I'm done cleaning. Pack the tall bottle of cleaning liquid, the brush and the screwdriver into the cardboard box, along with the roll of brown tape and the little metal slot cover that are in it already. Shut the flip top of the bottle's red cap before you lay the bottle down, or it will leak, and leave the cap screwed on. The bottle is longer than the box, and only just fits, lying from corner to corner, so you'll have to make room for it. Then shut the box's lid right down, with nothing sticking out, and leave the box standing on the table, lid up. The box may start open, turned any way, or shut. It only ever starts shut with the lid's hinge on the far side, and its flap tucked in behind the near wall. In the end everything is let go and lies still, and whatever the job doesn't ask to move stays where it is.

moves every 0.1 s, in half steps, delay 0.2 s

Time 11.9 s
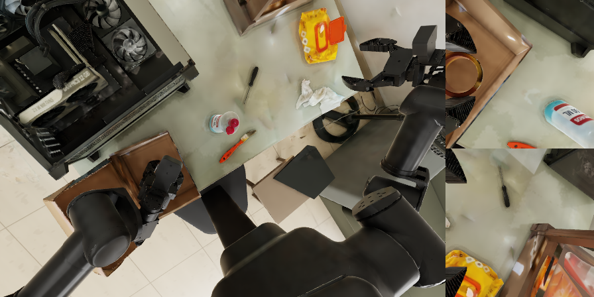C605 R633655300452583528551501586106e652627204 L500685221520594527589494454058e433608154

L480504542499504510490e494458557
L479502531499502510490e496464545
L485502520500500506490e498476527
L491502510e499490508
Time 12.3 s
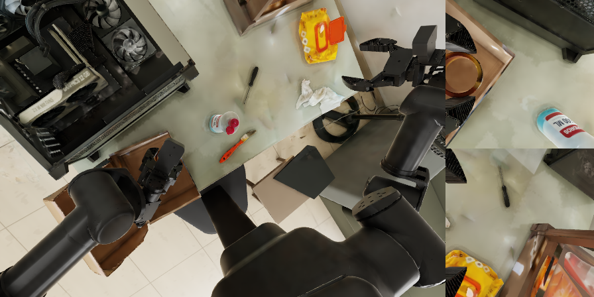C605 R633655300452583528551501586106e652627204 L498686229515595526588499452058e432602165

L497500503
hold
hold
hold
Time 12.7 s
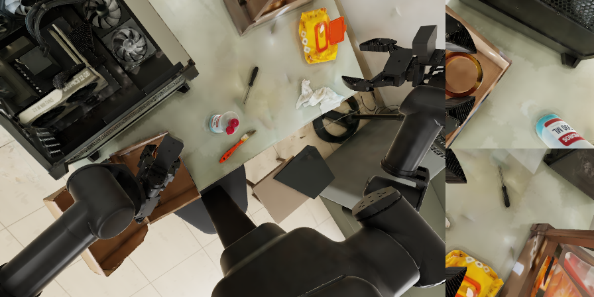C605 R633655300452583528551501586106e652627204 L497686230514595526588500452058e432601168

L499514502e502506501
L498546506500498500490e508520501
L499584504498496499490e515536501
L499612496e521546499
L502618486e522548497
L505604478498502499490e521542494
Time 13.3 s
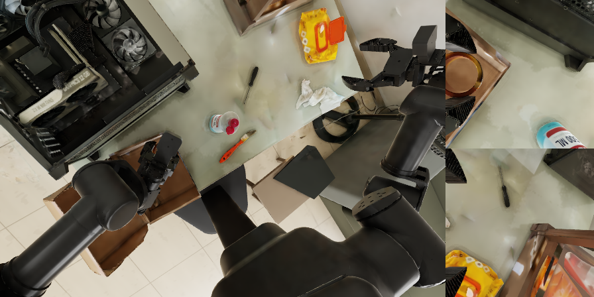C605 R633655300452583528551501586106e652627204 L496703232514595527589500454058e435606167

L504570480e514528496
L502532488e507512498
L501508498
hold
